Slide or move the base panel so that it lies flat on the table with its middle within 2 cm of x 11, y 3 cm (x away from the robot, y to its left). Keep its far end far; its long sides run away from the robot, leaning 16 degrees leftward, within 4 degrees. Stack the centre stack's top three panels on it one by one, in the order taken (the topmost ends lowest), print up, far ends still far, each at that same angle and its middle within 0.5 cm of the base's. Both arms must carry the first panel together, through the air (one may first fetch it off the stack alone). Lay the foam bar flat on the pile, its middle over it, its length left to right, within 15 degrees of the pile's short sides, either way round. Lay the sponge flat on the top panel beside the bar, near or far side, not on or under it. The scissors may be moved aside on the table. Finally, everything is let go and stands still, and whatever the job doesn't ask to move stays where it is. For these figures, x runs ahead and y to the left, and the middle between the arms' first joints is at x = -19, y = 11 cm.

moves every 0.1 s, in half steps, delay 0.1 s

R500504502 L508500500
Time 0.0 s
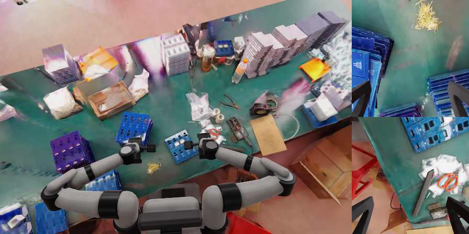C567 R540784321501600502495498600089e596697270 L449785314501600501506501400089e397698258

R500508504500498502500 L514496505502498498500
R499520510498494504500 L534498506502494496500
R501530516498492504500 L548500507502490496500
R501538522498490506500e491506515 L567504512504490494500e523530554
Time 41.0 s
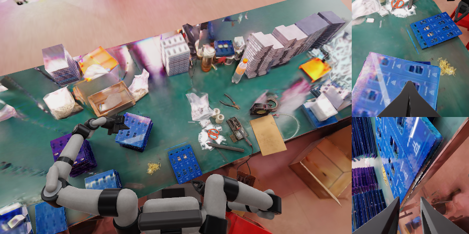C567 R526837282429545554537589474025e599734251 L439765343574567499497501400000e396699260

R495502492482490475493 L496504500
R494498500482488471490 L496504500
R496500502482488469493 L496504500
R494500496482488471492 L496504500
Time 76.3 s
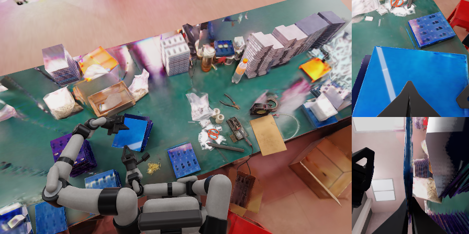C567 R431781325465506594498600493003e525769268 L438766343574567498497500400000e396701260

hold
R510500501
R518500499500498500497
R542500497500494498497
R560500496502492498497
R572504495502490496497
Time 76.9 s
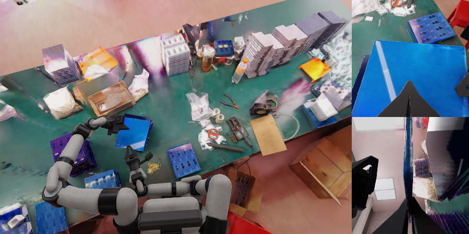C567 R437780324463506593497600493003e532769269 L438766343574567498497500400000e396701260

R575512491500490496497
R575508491502490498497
R545508493500494498497
R547510493500494498497
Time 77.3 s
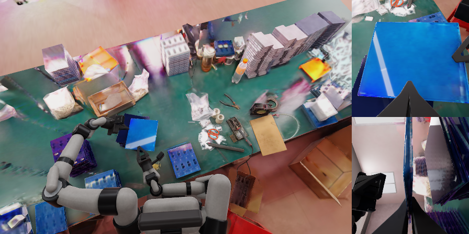C567 R451781323458505591499600494003e549768269 L438766343574567498497500400000e396701260

R557506492500492500497
R577512491500492498497
R558516496500494496497
R556512496502494498497
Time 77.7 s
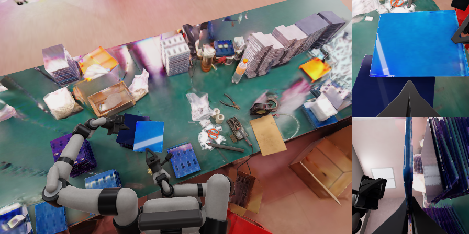C567 R462782321453506588499600493003e563764266 L438766343574567498497500400000e396701260

R561510490500492500497
R577516489500494498497
R557518492
R555520489498496498497
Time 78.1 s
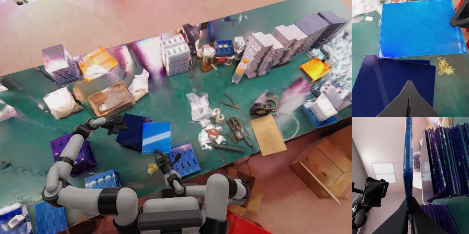C567 R474784319448505586500600494003e577757263 L438766343574567498497500400000e396701260

R557520482498492500497
R575528481500492498497
R555524485498494498497
R551524483498496498497
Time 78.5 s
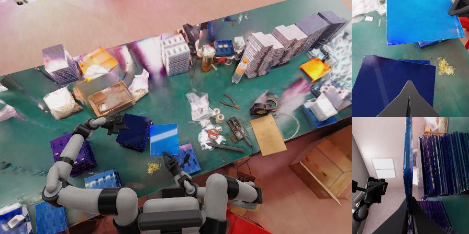C567 R485787316444505582501600495003e587749259 L438766343574567498497500400000e396701260

R553524481500494502497
R569536478498492498497
R551530481496496498497
R547532481498496498497
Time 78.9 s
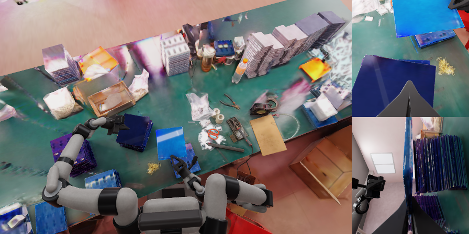C567 R496791312439505579501600494003e594740256 L438766343574567498497500400000e396701260

R548538475500492500497
R564552470498492496497
R548542477
R537538478498496500497
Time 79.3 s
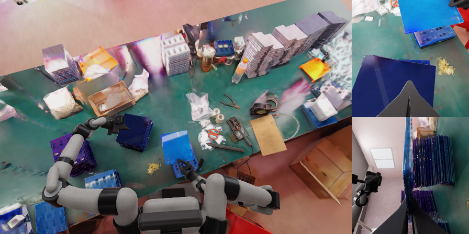C567 R505798308435505576501600495003e598734254 L438766343574567498497500400000e396701260

R538544472500494502497
R550558465500492498497
R538544474498496496497
R527540478498496498497
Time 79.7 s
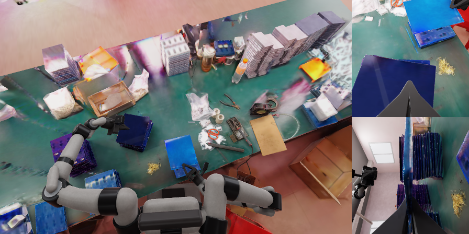C567 R512806302431505572501600495003e599733253 L438766343574567498497500400000e396701260

R526548472500494502497
R536566462498492500497
R520542471
R509536477500494500497e495524484
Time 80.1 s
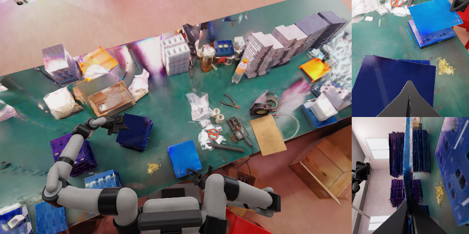C567 R519816297428506569502600494003e598735252 L438766343574567498497500400000e396701260

R508546472502492502497e491536483
R512556463
R508552460496494500497
R504540474502494502497
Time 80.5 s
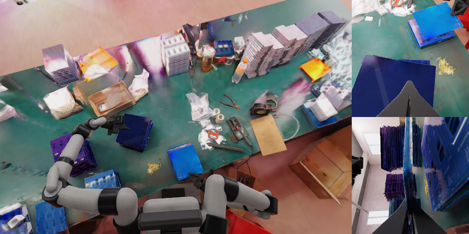C567 R521825291425506566503600494003e597740250 L438766343574567498497500400000e396701260

R501528490
R500524494
R496518494
R498516500
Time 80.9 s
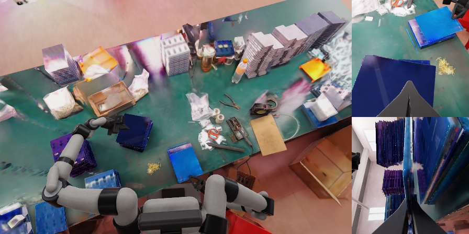C567 R521830289423505564502600495003e595744249 L438766343574567498497500400000e396701260

R498512498
R498508496
R498504498500500502529
R500504498500500500529
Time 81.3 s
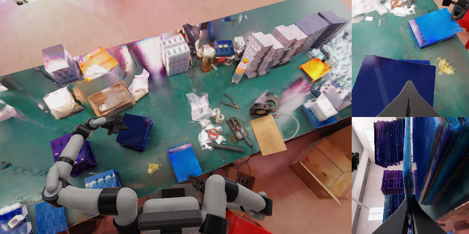C567 R521831289423505564502600495007e594745249 L438766343574567498497500400000e396701260

R500502498500500500520
hold
hold
hold
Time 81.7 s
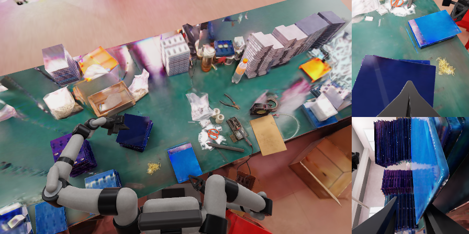C567 R521831289423504564502600495030e594745249 L438766343574567498497500400000e396701260

hold
R504502494496500494500
R507502490493500490500
R513500481485498479500
R517498479482496471500
R523496483482496469500
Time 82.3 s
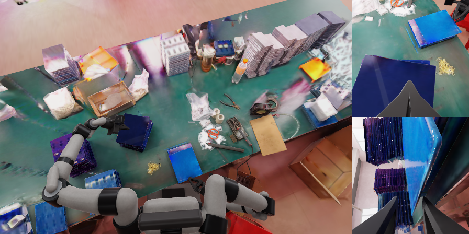C567 R522832285423517562511599487030e596742249 L438766343574567498497500400000e396701260

R525496484484496471500
R515500489484492471495
R506508496482490469495
R502508506484490469490
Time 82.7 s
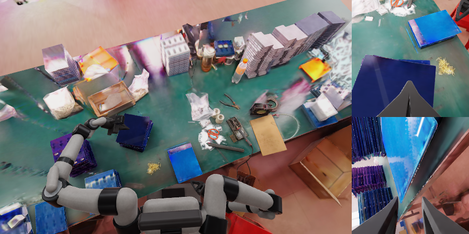C567 R525834281427541555533591475027e599733251 L438766343574567498497500400000e396701260

R500508504482490469493
R500508500480490469489
R500506500482490471493
R498502504491494483500
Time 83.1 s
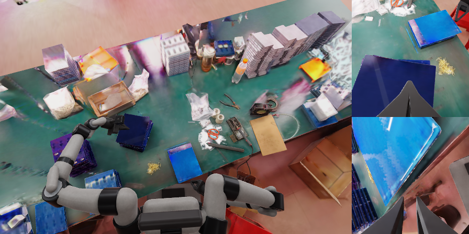C567 R526836281436564543554577466013e600730253 L438766343574567498497500400000e396701260

R494502502491494483496
R494506496483490477500
R490500501489492483500
R492498507493494486495
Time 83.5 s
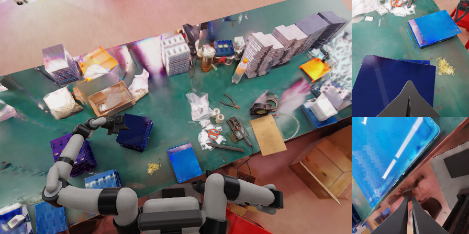C567 R526838280445576533566565462005e599729255 L438766343574567498497500400000e396701260

R496504498487494479495
R492500500491496489500
R490494505
R496496502
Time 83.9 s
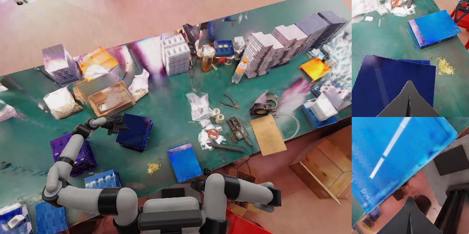C567 R525839280452583527574555461000e598731257 L438766343574567498497500400000e396701260

R498496502
R498496502
R498496502
R498496502
hold
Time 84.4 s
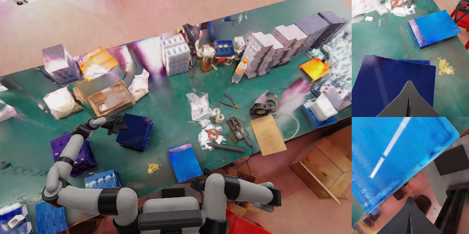C567 R525839280451583527573556461000e598730257 L438766343574567498497500400000e396701260

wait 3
R500500502
R498500506
R495500518
R490502529
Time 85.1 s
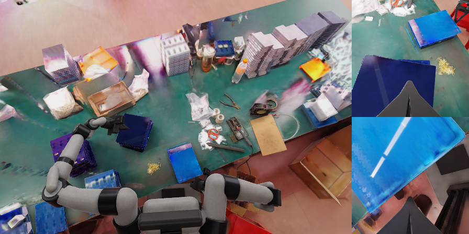C567 R525839280451583526573556461000e598731258 L439766343574567498497500400000e396701260

R489504543
R489504549
R493506544e486506529
R494504538e486502529
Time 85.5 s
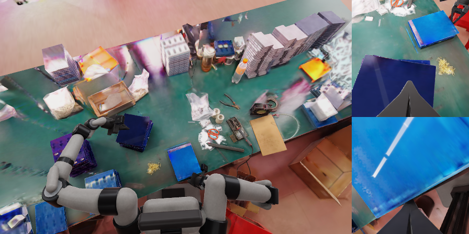C567 R521839287450583526573556460000e597733260 L439766343574567498497500400000e396701260

R496502532
R497500524
R501504512
R505504512
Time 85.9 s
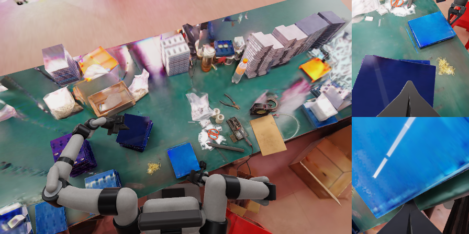C567 R520839290450583526573556461000e595732263 L439766343574567498497500400000e396701260

R508498504
R510494499
R510466499e505464508
R508440500e511442509
R507430516
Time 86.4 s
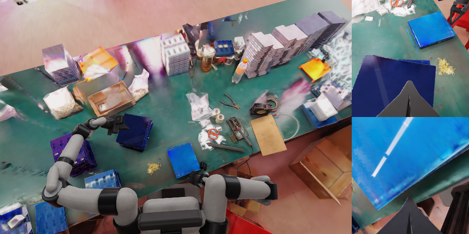C567 R520835288450583524573556460000e596729264 L439766343574567498497500400000e396701260

R513436523506500496500
R512468503
R510494501
R508502500
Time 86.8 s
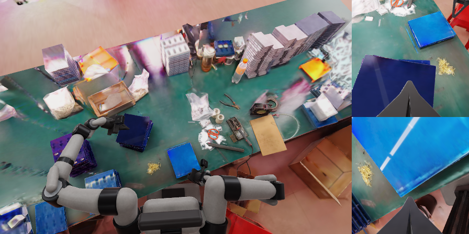C567 R520824290449582526573557462000e598721264 L439766343574567498497500400000e396701260

R508504500
R510504501
R508504500
R506502500
R504502500
hold
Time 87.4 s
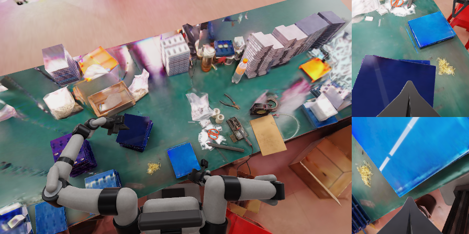C567 R520824290450583526573556462000e598720264 L439766343574567498497500400000e396701260

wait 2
R502494504500496498514
R501486508502490496506
R507470520504478492505
R510460529505468490500
R519458541507464488505e493446524
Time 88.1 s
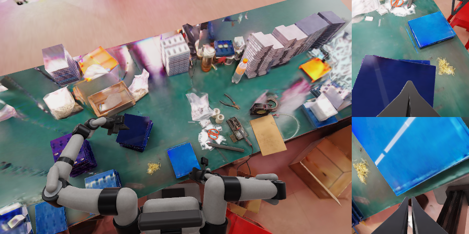C567 R522821292452585521580553471004e598717265 L439766343574567498497500400000e396701260

R529464550509464489505e491446523
R537474552511464489507
R533478548509464491505
R535482546509462489507
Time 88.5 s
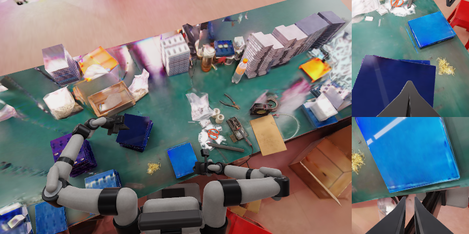C567 R529815299455589512589546495011e597707268 L439766343574567498497500400000e396701260

R539486549509462489505
R537488546507464490507
R539492545507464490505e483476523
R539494543509462491507e482476525
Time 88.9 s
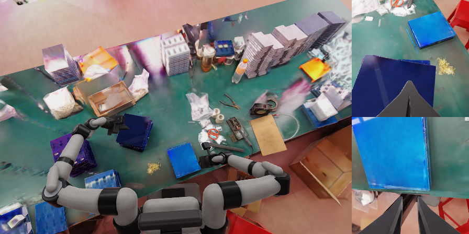C567 R539814307461592505591537521019e595703270 L439766343574567498497500400000e396701260

R539494543509462489505
R538496538507462488507
R540500537505462488505
R542500539505464490507
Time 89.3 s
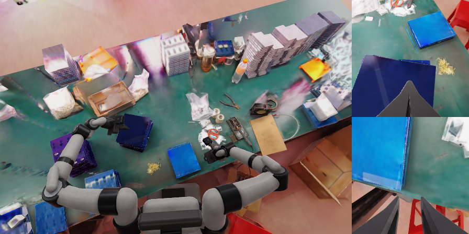C567 R549814314469595500584527546027e593700274 L439766343574567498497500400000e396701260

R540498541507464490505
R540500539507464488507
R540502537505464488505
R542506531503464488507
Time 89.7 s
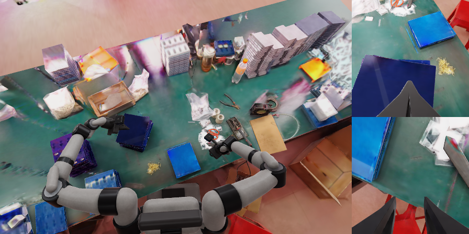C567 R559814322478597498571518568035e591698276 L439766343574567498497500400000e396701260

R544508531505464488505
R542508533505464488507
R540506533505462490505
R538506532505464490507
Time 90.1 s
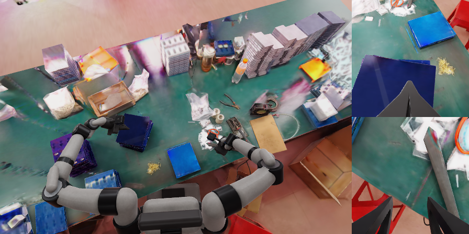C567 R570816328488599497552509585043e589698279 L439766343574567498497500400000e396701260

R534506528505470490505
R521506519502478494500
R515504515502482496505
R515504515502482496505
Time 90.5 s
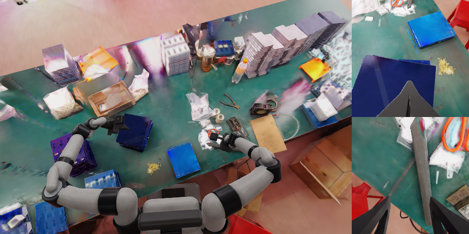C567 R577817333495600499535503594049e587698280 L439766343574567498497500400000e396701260

R515504513500486496500
R509502511500488496500
R505502508500490498500
R504502506500492498500
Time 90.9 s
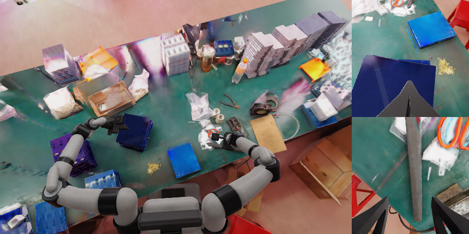C567 R581818335498600500526500597052e587699281 L439766343574567498497500400000e396701260

R506502506500492498500
R504504506500492498500
R505504508498492498500
R504504504498494498500
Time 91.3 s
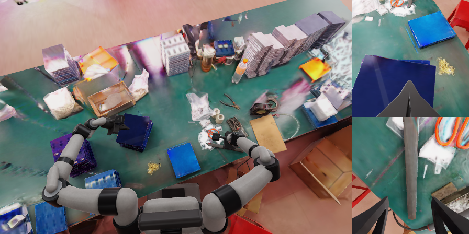C567 R583818337500600501521499598052e586699281 L439766343574567498497500400000e396701260

Re504506498
R494504498e506506496
R494504496
R497504492
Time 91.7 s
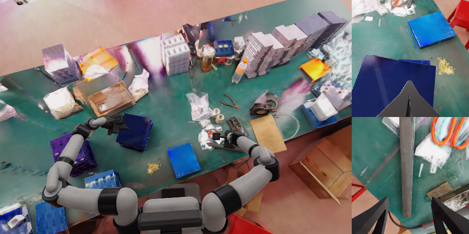C567 R583818338501600502518498598052e587699282 L439766343574567498497500400000e396701260

R496502496
R496502498
R496502500
hold
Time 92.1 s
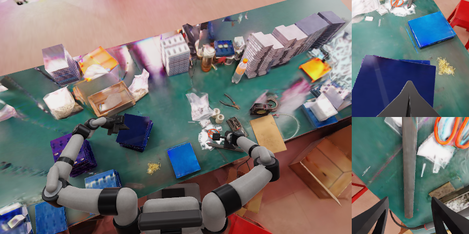C567 R583818337501600501519499598052e587700282 L439766343574567498497500400000e396701260

hold
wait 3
R500506500
R500514498
R504532498
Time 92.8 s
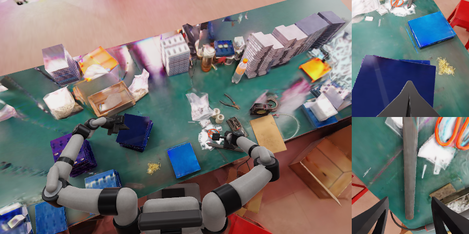C567 R583819337500600500519500598052e587701282 L439766343574567498497500400000e396701260

R504546500
R506562502502498500496
R504572500
R500550498
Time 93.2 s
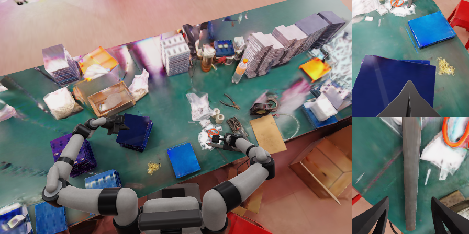C567 R584829337501600500519500598050e585707284 L439766343574567498497500400000e396701260

R498540498
R501542508
R503536508
R498528496
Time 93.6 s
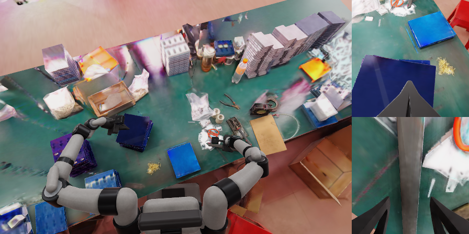C567 R585837336501600500519500598049e583714286 L439766343574567498497500400000e396701260

R498512502502498502462
R501502510504498500462
R501498508502500500477
R502498506502500500493
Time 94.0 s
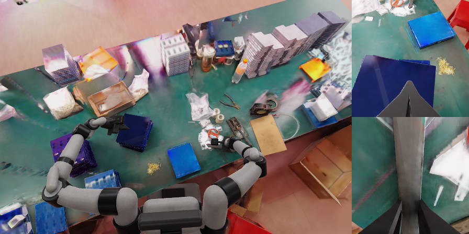C567 R584840336500600499519501598018e583717286 L439766343574567498497500400000e396701260

R502498506502500500493
R502500506502500500493
R502492506
R500486504
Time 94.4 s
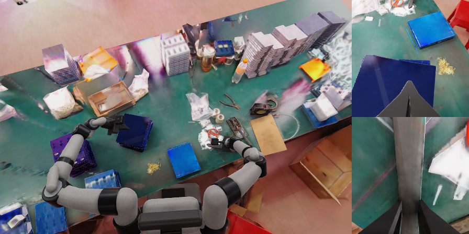C567 R585840336500600500519500598018e583716286 L439766343574567498497500400000e396701260

R500466502
R502448504
R510434505
R512428501
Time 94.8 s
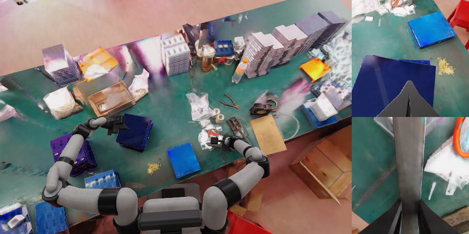C567 R583834337499600501518499598018e584712285 L439766343574567498497500400000e396701260

R510454499
R508480500
R504496494
R504500492
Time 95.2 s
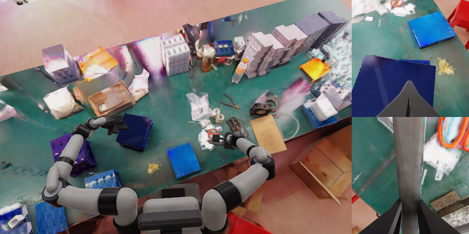C567 R584826338499600502518498598018e586706283 L439766343574567498497500400000e396701260

R505500490
R505500490
R502500494
hold
hold
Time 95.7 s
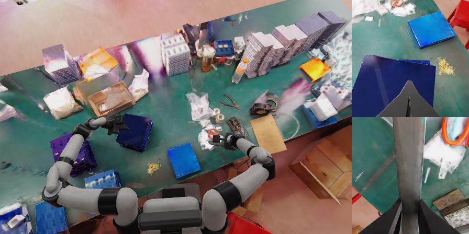C567 R585826337500600501518499598018e586706283 L439766343574567498497500400000e396701260

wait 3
R498492500500498500490
R494486498
R480478495500494498504
R466474492500490498500
R445474489502488500490
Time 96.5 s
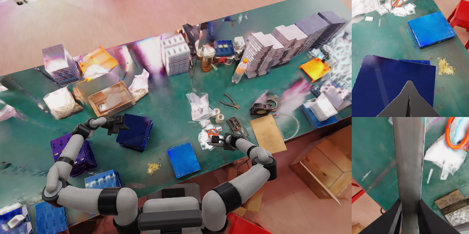C567 R581824335500600500515500599018e586703282 L439766343574567498497500400000e396701260

R439476488504488500490
R452484491504490500504
R452486491502490500500
R443488488502486500490
